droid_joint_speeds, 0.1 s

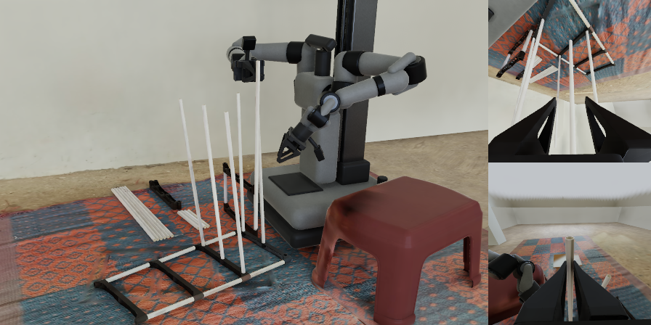R joints -84 36 -63 -120 88 1 -11, 335 218 675, 6 100 0, 100 -6 0, 11. L joints -105 109 -109 -133 -108 -34 11, 265 260 410, 55 -28 -79, 44 90 -1, 48. Camera 915 1701 966, -32 -88 -34, -94 34 0

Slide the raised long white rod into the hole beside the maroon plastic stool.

[-0.03, -0.07, 0.00, -0.01, 0.01, 0.00, 0.06, 1.00, 0.23, -0.63, 0.27, 0.18, 0.60, 0.09, -0.48, 0.47]
